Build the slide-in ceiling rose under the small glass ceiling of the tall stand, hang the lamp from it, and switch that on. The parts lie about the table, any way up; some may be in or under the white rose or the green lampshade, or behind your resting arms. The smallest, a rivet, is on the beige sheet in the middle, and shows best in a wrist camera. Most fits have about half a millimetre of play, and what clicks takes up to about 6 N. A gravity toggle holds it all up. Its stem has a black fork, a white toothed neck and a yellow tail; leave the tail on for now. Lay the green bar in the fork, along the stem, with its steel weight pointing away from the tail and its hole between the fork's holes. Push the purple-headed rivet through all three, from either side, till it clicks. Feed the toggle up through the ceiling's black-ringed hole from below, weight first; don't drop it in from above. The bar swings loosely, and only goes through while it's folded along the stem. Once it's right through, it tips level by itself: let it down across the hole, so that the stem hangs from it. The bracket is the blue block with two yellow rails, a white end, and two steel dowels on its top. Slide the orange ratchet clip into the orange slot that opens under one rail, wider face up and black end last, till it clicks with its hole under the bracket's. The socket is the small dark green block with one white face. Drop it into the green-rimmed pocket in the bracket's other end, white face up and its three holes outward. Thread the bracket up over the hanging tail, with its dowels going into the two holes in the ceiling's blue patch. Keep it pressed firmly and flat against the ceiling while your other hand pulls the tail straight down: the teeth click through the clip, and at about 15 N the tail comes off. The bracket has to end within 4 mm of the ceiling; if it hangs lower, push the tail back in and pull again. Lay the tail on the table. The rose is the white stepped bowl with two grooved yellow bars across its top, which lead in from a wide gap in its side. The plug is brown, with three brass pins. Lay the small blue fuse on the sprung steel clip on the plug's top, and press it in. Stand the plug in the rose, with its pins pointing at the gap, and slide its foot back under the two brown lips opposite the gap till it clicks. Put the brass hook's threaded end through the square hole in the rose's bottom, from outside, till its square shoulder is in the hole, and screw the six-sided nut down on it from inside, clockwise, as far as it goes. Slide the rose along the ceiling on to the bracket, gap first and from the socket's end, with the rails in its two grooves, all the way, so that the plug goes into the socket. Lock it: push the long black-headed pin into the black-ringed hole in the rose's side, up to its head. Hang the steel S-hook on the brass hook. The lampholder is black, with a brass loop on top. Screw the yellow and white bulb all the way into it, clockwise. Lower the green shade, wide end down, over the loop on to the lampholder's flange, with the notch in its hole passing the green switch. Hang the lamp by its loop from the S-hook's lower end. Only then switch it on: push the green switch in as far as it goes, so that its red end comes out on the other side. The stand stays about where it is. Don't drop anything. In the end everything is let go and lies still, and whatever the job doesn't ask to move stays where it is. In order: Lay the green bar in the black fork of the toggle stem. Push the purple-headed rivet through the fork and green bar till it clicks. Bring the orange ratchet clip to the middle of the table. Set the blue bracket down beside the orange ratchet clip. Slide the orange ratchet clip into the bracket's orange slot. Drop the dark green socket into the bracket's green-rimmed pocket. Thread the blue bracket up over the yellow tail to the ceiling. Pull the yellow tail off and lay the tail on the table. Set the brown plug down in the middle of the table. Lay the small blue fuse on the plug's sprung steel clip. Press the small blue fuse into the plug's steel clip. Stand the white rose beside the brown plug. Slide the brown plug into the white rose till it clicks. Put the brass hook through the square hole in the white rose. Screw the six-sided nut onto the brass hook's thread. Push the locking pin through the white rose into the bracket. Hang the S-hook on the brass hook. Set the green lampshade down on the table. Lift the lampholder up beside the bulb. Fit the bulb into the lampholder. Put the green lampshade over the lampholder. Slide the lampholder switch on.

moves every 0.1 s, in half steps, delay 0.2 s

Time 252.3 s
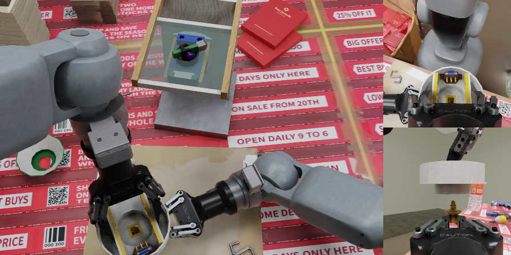C559 R474687301409496460460492591015e607655280 L478668296513591460409496460072e414561266

L496516498
L498516498
L500516498
L500510498
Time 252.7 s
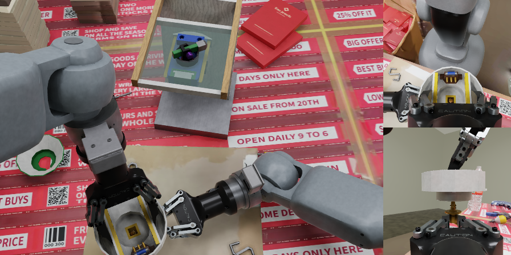C559 R474687301409496460460492591015e607655280 L477671296515591461409498459072e412562265

L500504498
hold
hold
L500506500502502498490
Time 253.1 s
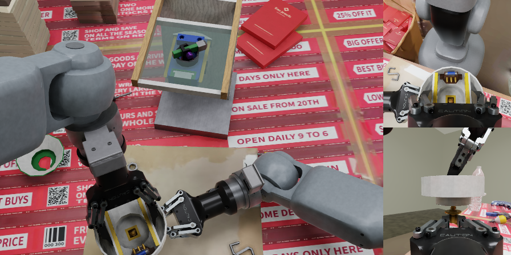C559 R474687301409496460460492591015e607655280 L477672296515591461409498459072e412563266

L500512502
L500514500
L498514500500500498490
L500510500
L498508500
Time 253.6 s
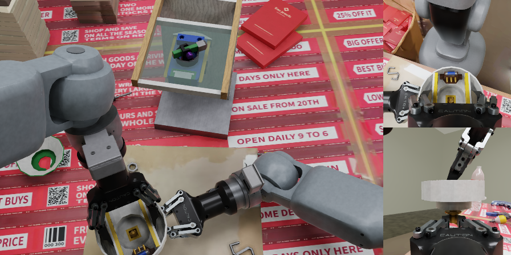C559 R474687301409496460460492591015e607655280 L477675296516591462408499460072e411564266

L500508500
L500510500
L500506502
hold
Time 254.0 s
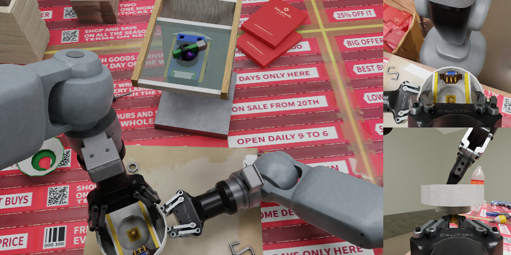C559 R474687301409496460460492591015e607655280 L477676296517591462408500460072e411565267

hold
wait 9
L498502500500498500514
L498502502500498500511
L498500500500500500508
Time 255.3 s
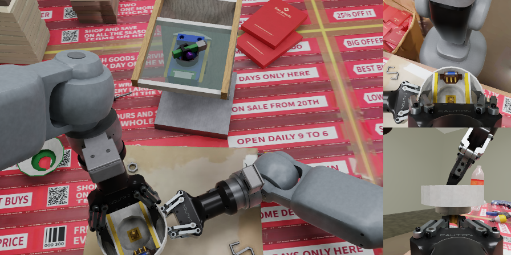C559 R474687301409496460460492591015e607655280 L477676296517591462409500460073e411565267

R504508502
R504508502 L498484506
R502506502 L495472512
R502506502 L497462518
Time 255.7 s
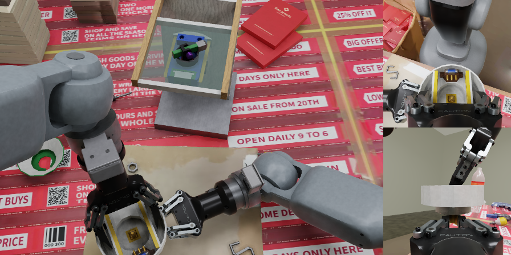C559 R473686300409495460460491591015e607655280 L476676296516591461409499460081e411565267

R502506502 L497462516
R502506502 L499476510
R502506502 L502490504
R502506502
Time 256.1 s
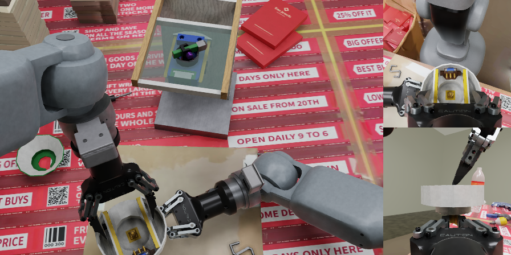C559 R473686300409495459460491591015e607655280 L475670299517591462409500459081e411563266

R502504502
hold
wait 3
L492486532510502503460
L486470561520504505460
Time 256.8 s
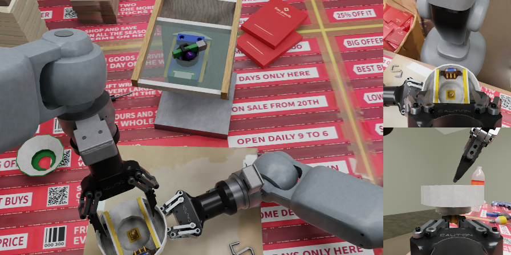C559 R474687300409496460460491591015e607655280 L476670299517591462409500459081e412562265

L482470595536508508463
L481482611547512511482
L489526602549514513493
L496566586547516515500e493524518
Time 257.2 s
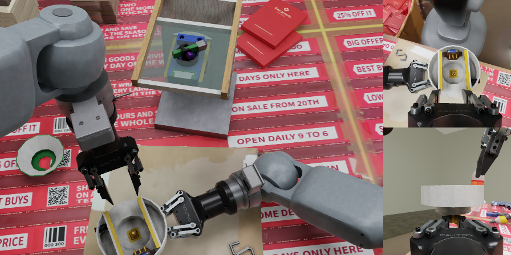C559 R474687300409496460460491591015e607655280 L472665317509598484406503465037e412561265

L500600560537514514500e496544538
L503608554531512512500
L499606550523510512500
L495604546517508509500
